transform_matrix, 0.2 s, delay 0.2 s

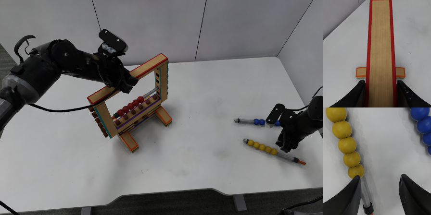R 260 -399 70, 13 -3 -99, 76 -64 12, 40. L 383 83 269, 40 -52 -76, -80 -61 0, 31. Camera -3 8 704, 54 -2 -84, -5 -100 -1
right matrix: 0.640 0.757 0.134 0.260 0.766 -0.642 -0.034 -0.399 0.061 0.125 -0.990 0.070; gripper: 0.040
left matrix: 0.456 -0.795 0.399 0.383 -0.602 -0.606 -0.519 0.083 0.655 -0.003 -0.755 0.269; gripper: 0.031

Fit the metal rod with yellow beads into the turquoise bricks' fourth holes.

right matrix: 0.466 0.885 -0.008 0.217 0.885 -0.466 -0.003 -0.420 -0.006 -0.006 -1.000 0.051
left matrix: 0.457 -0.795 0.400 0.383 -0.602 -0.607 -0.518 0.083 0.655 -0.004 -0.756 0.269; gripper: 0.000
